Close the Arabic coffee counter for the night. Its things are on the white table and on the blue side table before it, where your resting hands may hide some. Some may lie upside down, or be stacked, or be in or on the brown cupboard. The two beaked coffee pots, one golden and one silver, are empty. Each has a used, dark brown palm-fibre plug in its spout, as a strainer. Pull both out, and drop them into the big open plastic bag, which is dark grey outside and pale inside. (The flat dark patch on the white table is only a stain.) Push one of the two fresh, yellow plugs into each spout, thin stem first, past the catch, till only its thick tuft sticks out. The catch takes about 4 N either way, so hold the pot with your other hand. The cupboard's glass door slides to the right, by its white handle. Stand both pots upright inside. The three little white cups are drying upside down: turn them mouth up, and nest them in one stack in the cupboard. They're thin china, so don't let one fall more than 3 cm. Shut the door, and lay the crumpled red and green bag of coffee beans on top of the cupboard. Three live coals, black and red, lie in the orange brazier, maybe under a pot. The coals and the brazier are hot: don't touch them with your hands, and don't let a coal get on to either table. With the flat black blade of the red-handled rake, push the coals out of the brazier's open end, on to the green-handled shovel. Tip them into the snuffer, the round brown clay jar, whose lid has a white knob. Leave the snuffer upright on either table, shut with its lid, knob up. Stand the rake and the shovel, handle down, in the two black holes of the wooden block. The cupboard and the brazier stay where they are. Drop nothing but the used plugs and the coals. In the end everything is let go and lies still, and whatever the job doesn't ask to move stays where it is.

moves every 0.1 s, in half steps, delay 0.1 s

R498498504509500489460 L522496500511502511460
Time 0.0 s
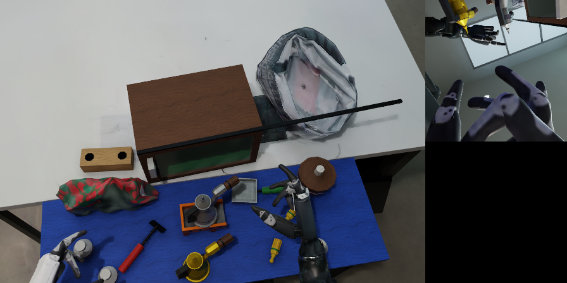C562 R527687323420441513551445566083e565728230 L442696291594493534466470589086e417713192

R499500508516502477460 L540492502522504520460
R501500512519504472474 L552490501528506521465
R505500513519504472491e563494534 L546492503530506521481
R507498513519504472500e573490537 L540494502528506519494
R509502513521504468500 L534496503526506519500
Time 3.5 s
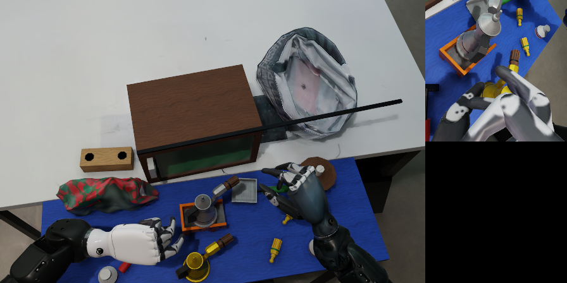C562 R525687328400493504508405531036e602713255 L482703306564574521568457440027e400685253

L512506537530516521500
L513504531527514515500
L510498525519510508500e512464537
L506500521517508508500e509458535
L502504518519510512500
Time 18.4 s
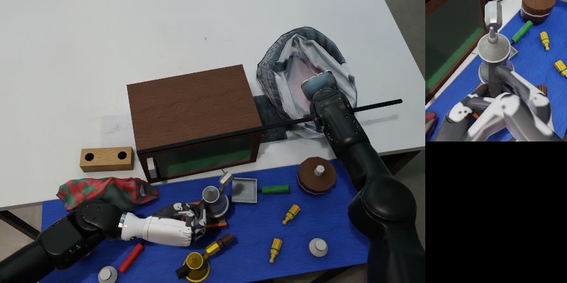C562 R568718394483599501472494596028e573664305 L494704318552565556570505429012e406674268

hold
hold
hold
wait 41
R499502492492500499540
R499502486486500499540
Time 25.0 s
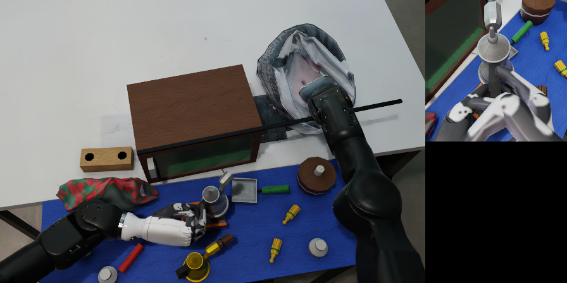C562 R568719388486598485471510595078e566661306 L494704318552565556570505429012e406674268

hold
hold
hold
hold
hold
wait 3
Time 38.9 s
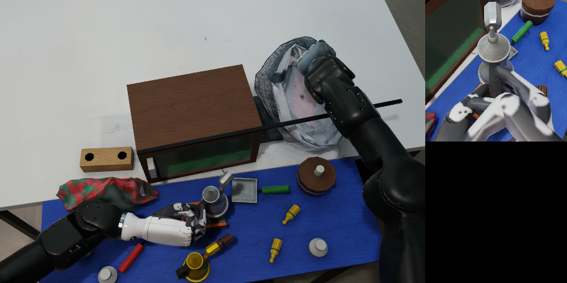C562 R564689393509600497452507587052e576648307 L494704318552565556570505429012e406674268

R499444488514472483467
R503460474514472485481
R505468466514472485500
R511486453512470485500
R513498445512470485500
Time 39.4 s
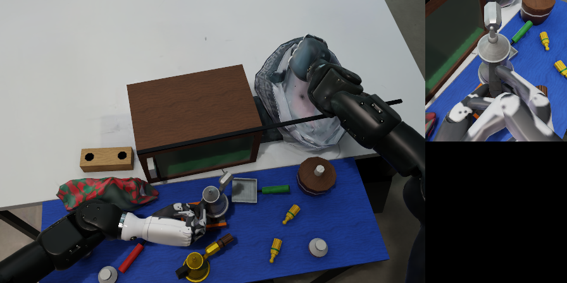C562 R558677388521597514430505571006e590643304 L494704318552565556570505429012e406674268

R516512435509470487500
R515522429509470487500
R517532429509472487500
R513540431507474489500
R515534449505482492500
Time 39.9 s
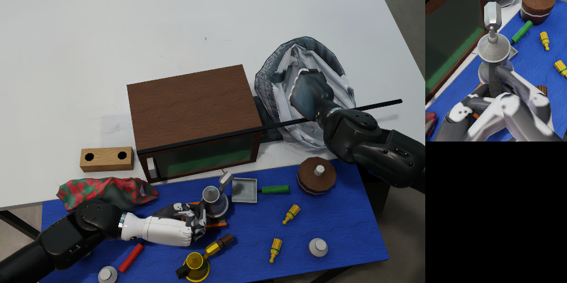C562 R557680371526591532412508547006e608646296 L494704318552565556570505429012e406674268

R509540453505482490500
R503546450509478489500
R501546454505482492500
R500558462503482492500
R493564467509478489500
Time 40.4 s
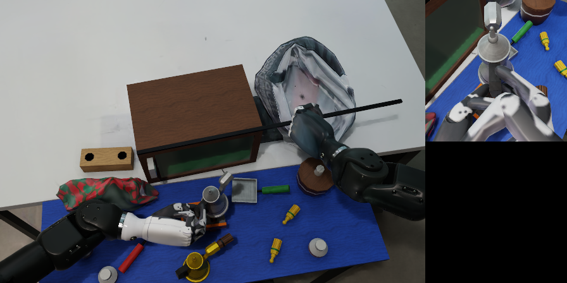C562 R556688362527586543407512534006e615650291 L494704318552565556570505429012e406674268

R493564467505482490500
R490572479503484490500
R487574493507482491500
R484576496505482490500
R484580502505482490500
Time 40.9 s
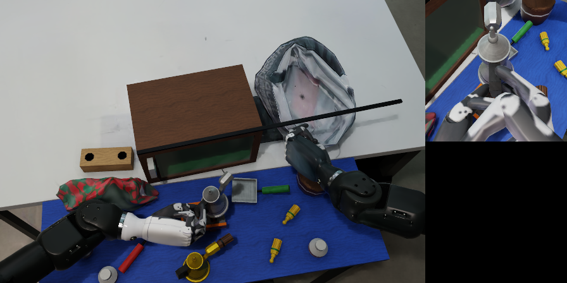C562 R554701359527579555404519519006e617658288 L494704318552565556570505429012e406674268

R481576514509482491500
R487556509503488494500
R490548503501490494500
R489540507507486493500
R493534507504492496500
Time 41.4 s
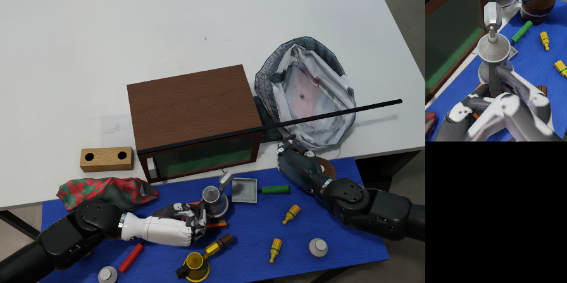C562 R551714362525573564404526508006e614665289 L494704318552565556570505429012e406674268

R498532500
R497516510
R500506520
R502502524
R502500524e492508503
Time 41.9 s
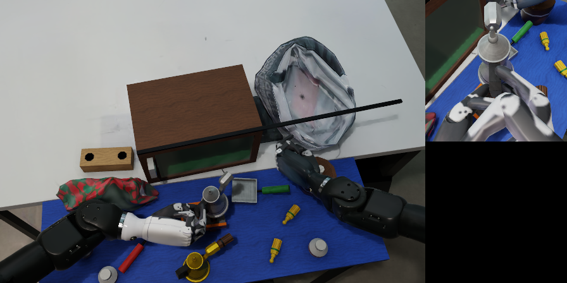C562 R552719365524572564404527506006e611668290 L494704318552565556570505429012e406674268

R501498526
R502502524
R504504524
R501500526
R501498526
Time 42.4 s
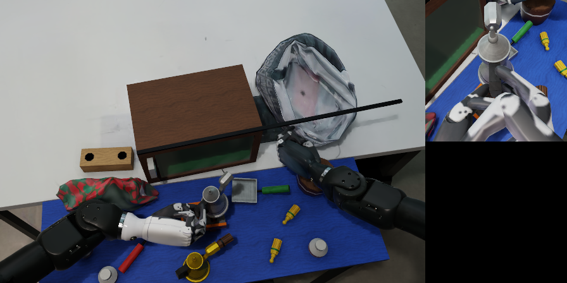C562 R553719371524572564404527506006e609669291 L494704318552565556570505429012e406674268

R499498526
R498498522
R498498518
R496498502
R495498489
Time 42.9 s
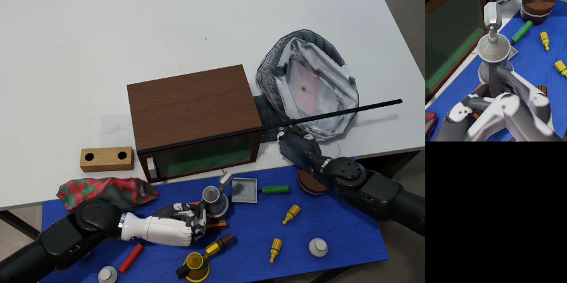C562 R554719376525572564404527506006e607670292 L494704318552565556570505429012e406674268

R498500484
R502502484
R506502484
R506504484
R505502486
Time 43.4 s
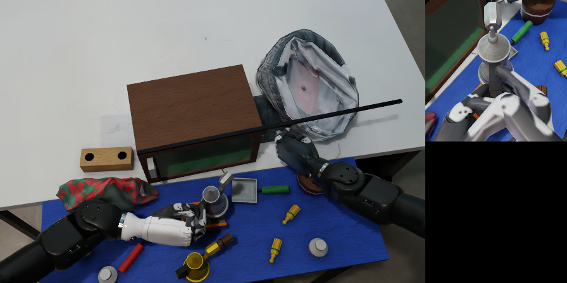C562 R552719373523573564404526505006e608669292 L494704318552565556570505429012e406674268

R507502493
R506500499
R506500501
R504500500
R504500500
R504500500
hold
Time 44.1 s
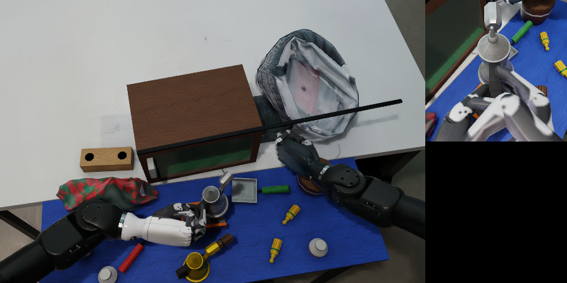C562 R552719372523573564404526505006e609669291 L494704318552565556570505429012e406674268

hold
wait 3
R500492482497498508500
R500484464494496516500
R509470453491496525500
R517456449491494533500
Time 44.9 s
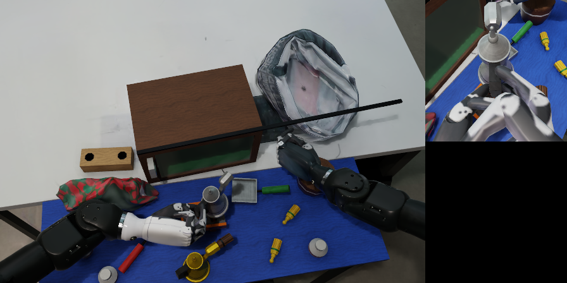C562 R551717367517576563402519503006e612669289 L494704318552565556570505429012e406674268

R530460459494496536500
R543474472495498534500
R556502485495502534500
R566514499497504534500e527542452
R575536509495508534500e514558455
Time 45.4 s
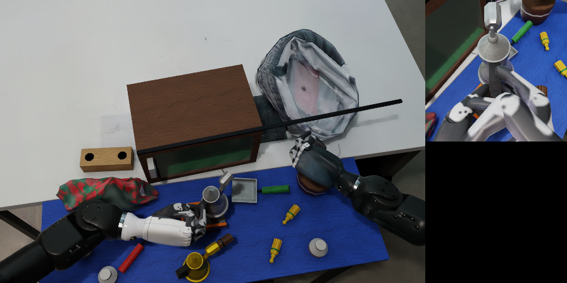C562 R556707361488578561401486498006e622669280 L494704318552565556570505429012e406674268

R579558510491510533500
R552556503492508519500
R538550506494508516500
R533534513498508522500
R534534517498508520500e477554486
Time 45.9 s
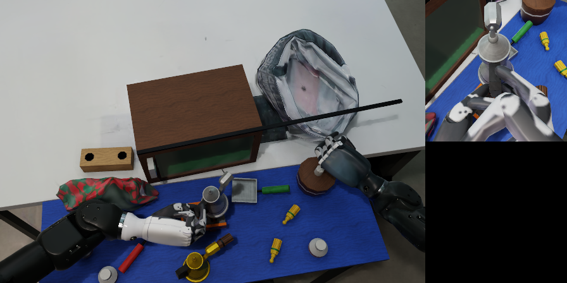C562 R571714364475575561407464506006e623679274 L494704318552565556570505429012e406674268

R511528515497504512500e474544495
R489524513495500506500
R476512516
R478500520
R482494518
